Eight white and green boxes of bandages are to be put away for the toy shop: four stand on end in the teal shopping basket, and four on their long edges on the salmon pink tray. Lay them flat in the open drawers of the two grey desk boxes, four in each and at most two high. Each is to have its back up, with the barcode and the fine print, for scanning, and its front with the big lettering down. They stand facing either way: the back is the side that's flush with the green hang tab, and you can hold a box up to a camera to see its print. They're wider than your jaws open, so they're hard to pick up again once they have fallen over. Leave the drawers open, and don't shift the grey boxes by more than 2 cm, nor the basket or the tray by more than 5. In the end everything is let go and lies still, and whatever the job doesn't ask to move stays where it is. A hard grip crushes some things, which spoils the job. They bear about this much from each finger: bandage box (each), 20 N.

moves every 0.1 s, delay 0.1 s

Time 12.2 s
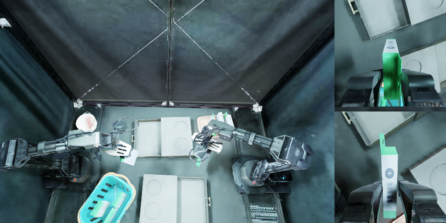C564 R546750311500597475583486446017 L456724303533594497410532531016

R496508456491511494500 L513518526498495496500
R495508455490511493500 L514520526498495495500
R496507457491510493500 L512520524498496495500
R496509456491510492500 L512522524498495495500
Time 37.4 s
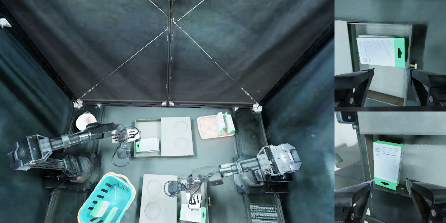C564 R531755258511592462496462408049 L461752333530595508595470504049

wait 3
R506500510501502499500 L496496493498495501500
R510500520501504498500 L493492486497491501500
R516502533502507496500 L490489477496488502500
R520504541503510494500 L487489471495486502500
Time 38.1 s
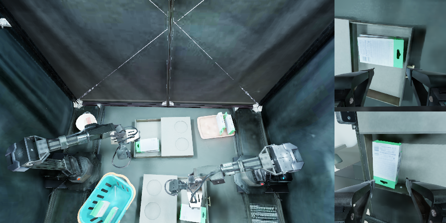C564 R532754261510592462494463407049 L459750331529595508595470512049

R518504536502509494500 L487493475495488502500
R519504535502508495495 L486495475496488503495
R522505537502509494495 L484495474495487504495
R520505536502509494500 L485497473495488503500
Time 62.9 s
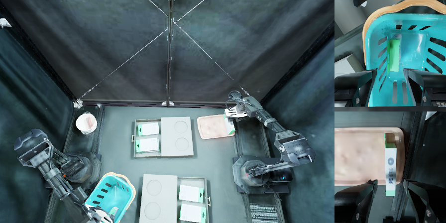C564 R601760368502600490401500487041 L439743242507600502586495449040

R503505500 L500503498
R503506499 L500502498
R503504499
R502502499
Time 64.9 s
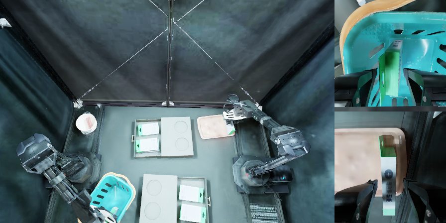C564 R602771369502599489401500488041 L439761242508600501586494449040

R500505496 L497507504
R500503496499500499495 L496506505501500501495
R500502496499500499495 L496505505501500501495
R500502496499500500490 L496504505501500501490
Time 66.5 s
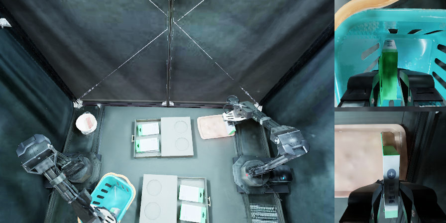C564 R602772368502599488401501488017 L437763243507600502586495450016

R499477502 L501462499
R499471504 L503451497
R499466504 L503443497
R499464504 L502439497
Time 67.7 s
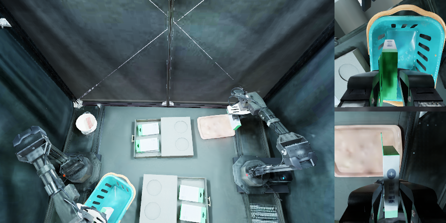C564 R602750367502599487401501488017 L437726243506600504586496449016

R500496505 L502494498
R500496505 L501495498
R500498503 L501497499
R501499502
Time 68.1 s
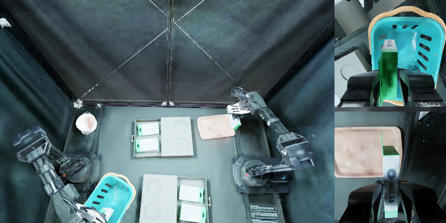C564 R602750368502599488401501488017 L437725243507600502586495449016

hold
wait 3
R494500491498496500500 L504498512500498499500
R488501482496492500500 L508495524500496497500
R482501473495489501500 L511496535501495497500
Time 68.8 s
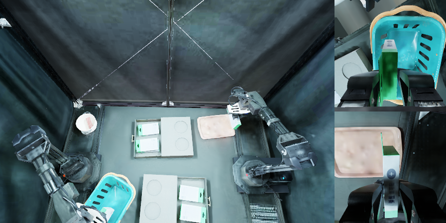C564 R601749367502599488401501487017 L438723244508600501586493450016

R479503466493488501500 L511499541501495497500
R480503466493488501500 L510501539502496498500
R480504465492488501500 L510502540502496498500
R480504464492488501500 L509503540501496498500
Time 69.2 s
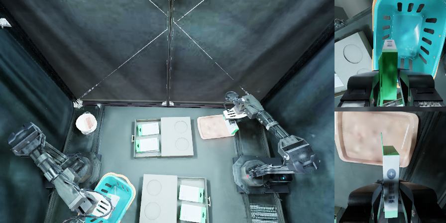C564 R594749359503598483403498474017 L443720257514599501588488455016

R480505463492487501500 L510503542501495498500
R487505473494491501500 L506505528501496499500
R487505473494491501500 L506507527501496500500
R485505470493490501500 L507507531501497499500
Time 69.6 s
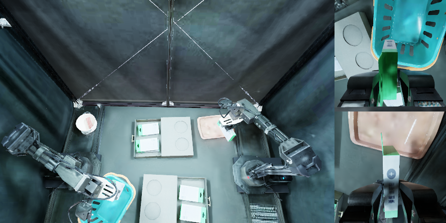C564 R588749350504597477407495463017 L447719270518598502590484459016

R480505464492487502500 L510506540501495498500
R487504473494490501500 L506507528501496500500
R488504473494491501500 L505508526500496500500
R486505470492490502500 L507509529500497500500
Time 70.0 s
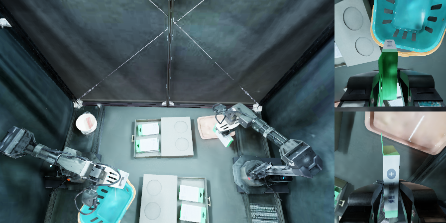C564 R582750341505596472412491454017 L450719281522598503591481463016

R481506464491487502500 L510509539500495499500
R488505473493491501500 L506509527500496500500
R488506472493491501500 L506510526500496500500
R486506469493490502500 L507511529500497500500
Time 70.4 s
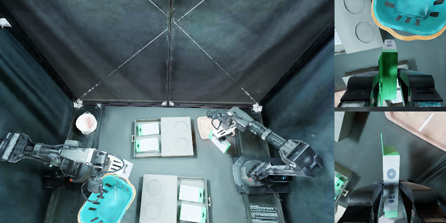C564 R576750333505594467418485445017 L453719292526597504592477467016

R482507463492488503500 L510512538499495499500
R488506473493491502500 L506511526499496501500
R489506474493491502500 L506513525499496501500
R487507470492490502500 L508515527498497500500
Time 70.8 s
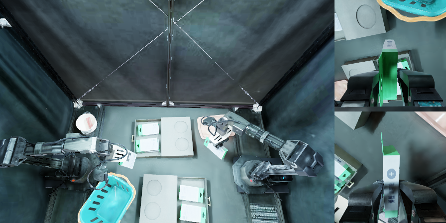C564 R570751325505592462425479438017 L456719303529596505592473471016

R483508464492488503500 L511515537498495499500
R489507472493491501500 L506514526498496501500
R489507473493492501500 L506514524498497501500
R487508470492491502500 L509515527498497500500
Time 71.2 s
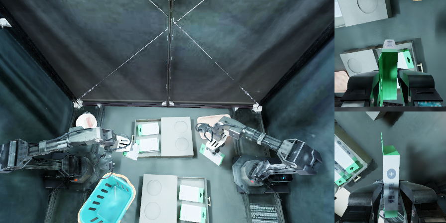C564 R564752316506590457432472432017 L459721314532595505592470475016

R483508464492488504500 L511516537498495498500
R490507473494491502500 L508512526498496499500
R490507474494492502500 L509512524498496499500
R488508471493491503500 L512514527497497498500
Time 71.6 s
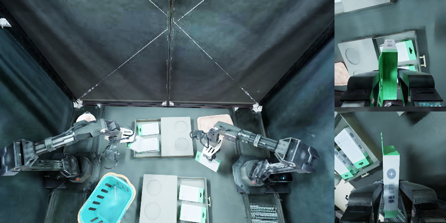C564 R558753308507588452441465427017 L462725324534594506592467479016

R484509465491488504500 L513516536497496497500
R491507473493491502500 L509512526498496499500
R490507475494492503500 L509513524498496499500
R487507473493491505500 L512516526497497498500
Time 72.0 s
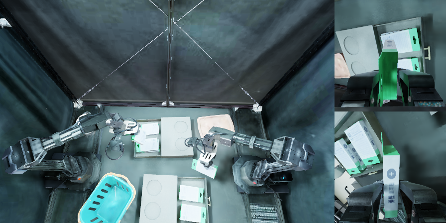C564 R553755299508585447450458424017 L465728335537593505592464483016

R484507468492489505500 L513518534497495497500
R483507467492489506500 L512521535497495496500
R482507467492489507500 L514522533497495496500
R484507471493490507500 L512522528497495496500
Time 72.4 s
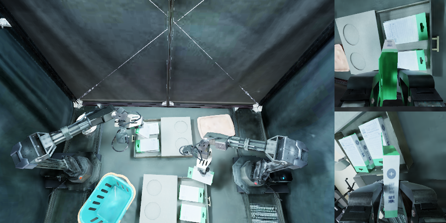C564 R547758290509581442463449423017 L469734346541591505591460488016

R485508471492489507500 L512525526497495496500
R484509470491488509500 L512529525496495495500
R488507476492490507500 L509523519497496497500
R491509477492490507500 L508526514496495497500
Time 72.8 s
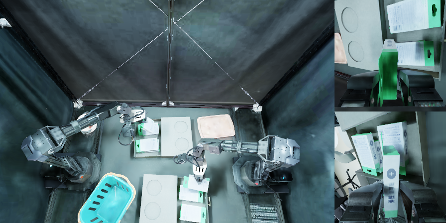C564 R541761280509577436478439424017 L473742356545589506589455494016

R491512476491489509500 L510530512496495495500
R493516477492490508500 L510533508496495496500
R495518479493492507500 L506535504496495498500
R498517483495495504500 L505532498496497499500
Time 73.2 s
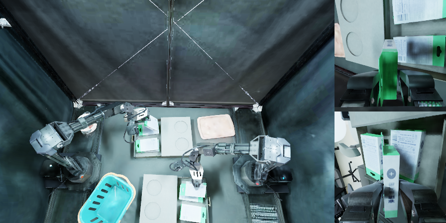C564 R537765273509572431494431427017 L477750362550586506586450499017

R501516486496497501500 L504528496497498500500
R505513489498498499500 L503522494497499501500
R506510490 L502517493
R506506492 L500513492
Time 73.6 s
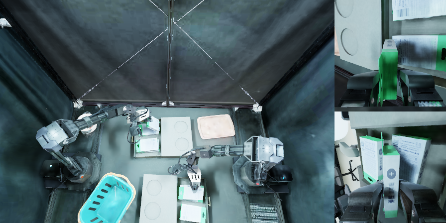C564 R535769271508571430498430429017 L479756363552585507586448502017

R507504493 L499511491
R508504494498499499534 L499509491498501501534
R507503495498499499534 L499508491498501501534
R507503495498499499522 L499508491498500502523
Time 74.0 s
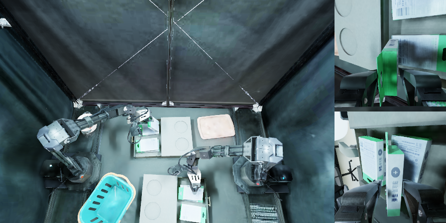C564 R535770270508571430498430429037 L479757363552585507585448502036

R507502495 L498508491498500502505
R505501496 L499506492
R504501497 L499504495
R502501498 L500502498
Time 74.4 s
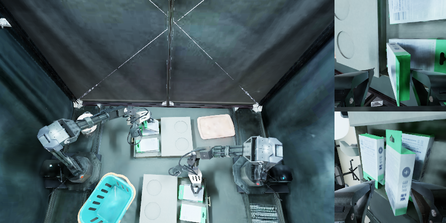C564 R536771269509570429498429430049 L479759361551586506586449502050

R501502501504500500500 L497504499
R501502503508500499500 L493508499499500501500
R500502505513500500500 L488511500499500502500
R499500507515500501500 L486513501500500503500
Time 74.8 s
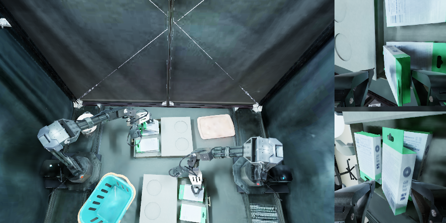C564 R537772269511573433497433426049 L478761360550586505587450502050

R498500509517500502500 L484513503
R497500510517500502500 L483514504500499502500
R497499510517500502500 L481513503500499503500
R496497511517500502500 L481511504500499504500
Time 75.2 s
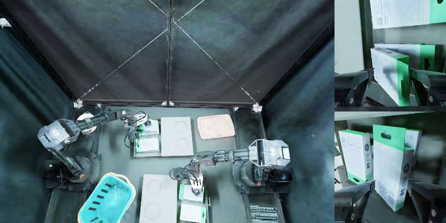C564 R538773272512585448497448415049 L473765359547588504588452502050

R494493511517500502500 L480507503500499505500
R494490511516500502500 L478504503500500506500
R492482510514500503500 L478496503500499507500
R492475509512500504500 L478488503501499508500
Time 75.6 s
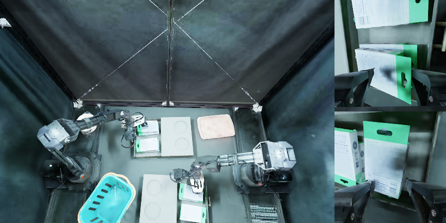C564 R539772276514593465497465406049 L467769359541591503591459502050

R492467509511499504500 L481475503501499510500
R492461509510500503500 L485464504501500512500
R492460508509500503500 L491457506502501511500
R492462507508500504500 L494457505502502510500
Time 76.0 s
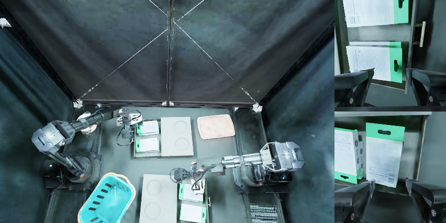C564 R539763278514596477498477403049 L460762359528596502596472505050

R492474505506500504500 L498470504502501506500
R492484503503501504500 L501482504503501502500
R492491502501501503500 L502490505
R492492502501501503500 L503491505503501499500
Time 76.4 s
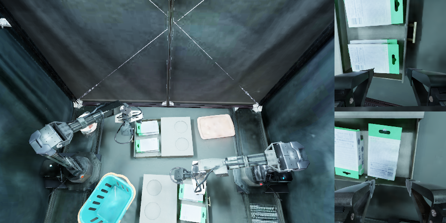C564 R539757279514597483499483402049 L459755359520598502598480504050

R492492502501502503500 L503491504
R492493502501501503500 L503491504
R494494501 L502494503
R496496501 L501496502
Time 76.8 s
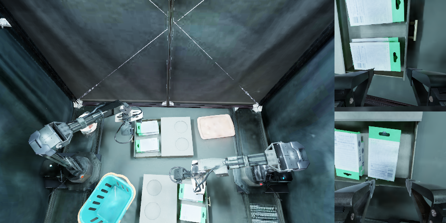C564 R538756279513598483499483401049 L459754360521598503598479503050

R498498501
hold
hold
hold
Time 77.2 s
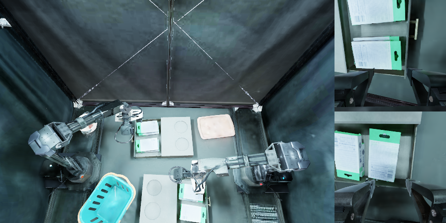C564 R537755280511598483499483401049 L460753360521598504598479503050

hold
hold
hold
hold
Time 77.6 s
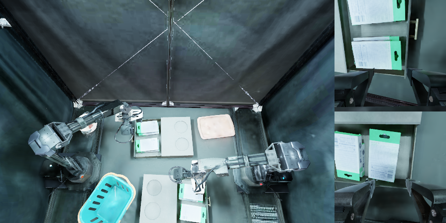C564 R537755280511598483499483401049 L460753360521598504598479503050

hold
hold
hold
hold
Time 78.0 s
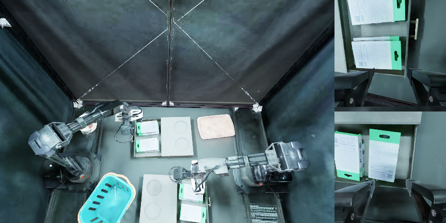C564 R537755280511598483499483401049 L460753360521598504598479503050

hold
hold
hold
hold
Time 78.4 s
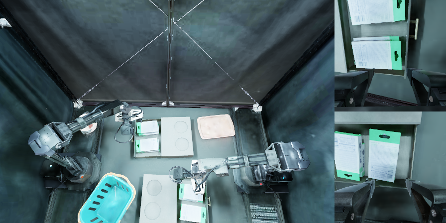C564 R537755280511598483499483401049 L460753360521598504598479503050

done
